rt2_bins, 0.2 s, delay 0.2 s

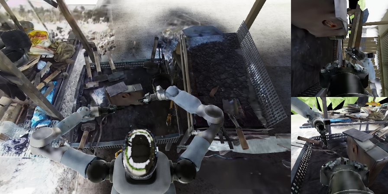R 565 44 712, 7 86 -50, 99 -10 -3, 13. L 498 163 713, 29 -93 -23, 5 -23 97, 26. Camera -143 -20 1816, 56 0 -83, 1 -100 0

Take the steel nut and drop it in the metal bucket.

0 145 112 130 114 124 121 255 121 143 124 128 126 135 190
